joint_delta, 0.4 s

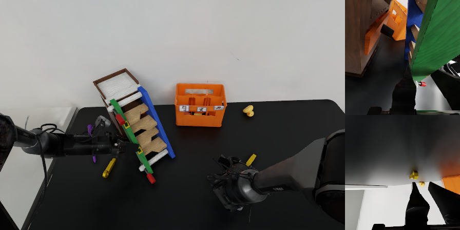R joints 55 118 -44 -72 53 -22, 293 -179 49, 57 -49 -66, 67 74 3, 30. L joints 16 120 -51 -80 65 113, 355 193 103, 25 -85 -46, -68 -49 54, 51. Camera 27 36 628, 65 3 -76, -1 -100 -4

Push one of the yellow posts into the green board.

R500500500500500500501 L501509499504518511489
